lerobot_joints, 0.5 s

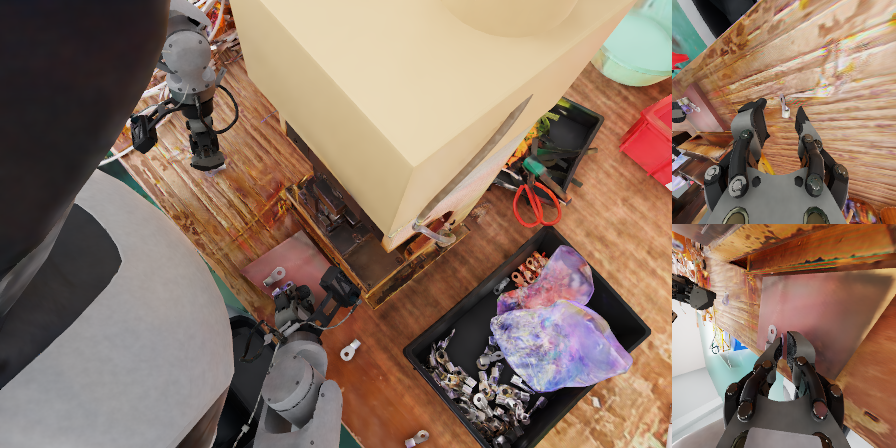R joints -108 -64 56 -109 -37 10 26, 214 2 32, 41 65 -64, 12 -73 -67, 6. L joints 4 -32 38 -90 164 6 48, 256 310 47, -29 -26 -92, 33 88 -35, 36. Camera 145 -192 954, 22 24 -95, 75 -67 0
{"right_j1.pos": -107.9, "right_j2.pos": -64.5, "right_j3.pos": 56.3, "right_j4.pos": -108.6, "right_j5.pos": -36.7, "right_j6.pos": 10.4, "right_j7.pos": 25.5, "right_grip.pos": 5, "left_j1.pos": 4.0, "left_j2.pos": -32.0, "left_j3.pos": 37.6, "left_j4.pos": -90.0, "left_j5.pos": 163.8, "left_j6.pos": 5.7, "left_j7.pos": 48.2, "left_grip.pos": 29}

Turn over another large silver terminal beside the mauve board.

{"right_j1.pos": -110.6, "right_j2.pos": -62.7, "right_j3.pos": 59.6, "right_j4.pos": -112.3, "right_j5.pos": -36.2, "right_j6.pos": 9.8, "right_j7.pos": 27.6, "right_grip.pos": 4, "left_j1.pos": 1.0, "left_j2.pos": -33.1, "left_j3.pos": 42.1, "left_j4.pos": -90.1, "left_j5.pos": 162.0, "left_j6.pos": 6.4, "left_j7.pos": 46.3, "left_grip.pos": 29}
